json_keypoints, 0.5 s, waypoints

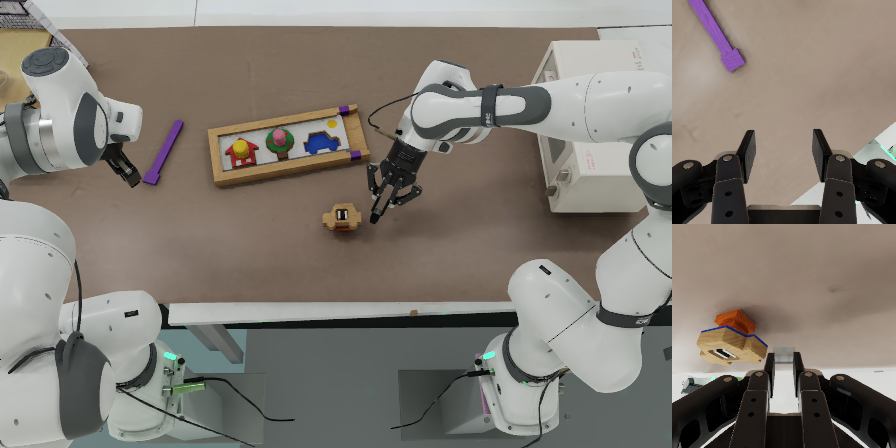R 312 -114 73, -55 40 -73, -46 -88 -14, 19. L 330 410 208, 1 0 -100, -73 -69 0, 49. Camera -241 -13 1200, 42 0 -91, -1 -100 0
{"right": {"points": [378.7, -162.7, 160.0, 321.1, -97.3, 75.2, 303.3, -131.6, 69.8]}, "left": {"points": [329.6, 410.2, 327.9, 305.1, 386.5, 207.7, 355.6, 433.9, 208.0]}}

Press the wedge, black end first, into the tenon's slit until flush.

{"right": {"points": [362.6, -157.1, 169.7, 309.5, -90.7, 84.4, 306.3, -108.1, 75.2]}, "left": {"points": [329.6, 410.3, 327.9, 305.0, 386.6, 207.8, 355.4, 434.0, 208.1]}}
